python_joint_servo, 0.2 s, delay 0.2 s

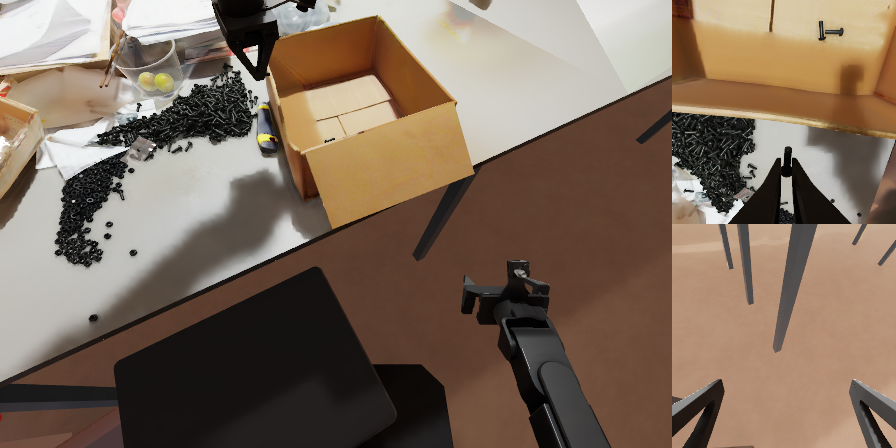R joints 22 9 -4 -95 -2 -1 18, 421 -292 -135, 82 -11 -56, -3 -99 14, 99. L joints 97 -25 -113 65 97 -28 -74, 660 151 167, -1 0 -100, -91 -41 1, 8. Torso joints 60. Base. Camera 218 24 455, 50 1 -87, 0 -100 -1
right.servo_j([0.385, 0.156, -0.066, -1.660, -0.035, -0.021, 0.315])
right.gripper.move(0.099)
left.servo_j([1.691, -0.432, -1.965, 1.137, 1.691, -0.481, -1.287])
left.gripper.move(0.008)
torso.move(0.060)
base.move(0.000, 0.000, 0.000)

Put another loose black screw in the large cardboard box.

left.servo_j([1.676, -0.308, -1.952, 1.098, 1.742, -0.283, -1.297])
left.gripper.move(0.000)
